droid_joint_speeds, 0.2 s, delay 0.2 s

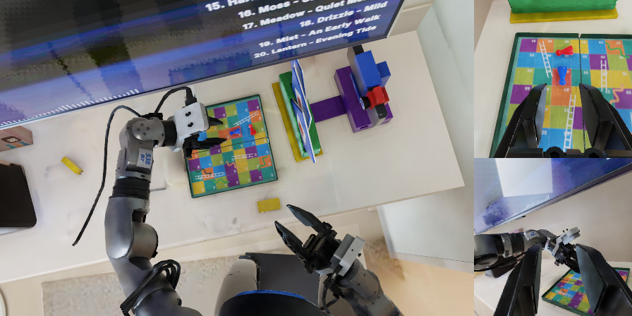R joints 10 -31 35 -37 33 -21 14, 186 -5 164, 61 70 37, 79 -55 -27, 31. L joints -63 51 -40 45 -27 5 -71, 358 129 38, 18 -76 -62, -97 -25 2, 31. Camera 156 -6 850, 18 12 -98, 3 -99 -12

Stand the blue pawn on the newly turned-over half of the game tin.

[0.00, 0.00, 0.00, 0.00, 0.00, 0.00, 0.00, 0.62, 0.07, -0.08, -0.02, -0.15, 0.02, 0.10, 0.24, 0.61]
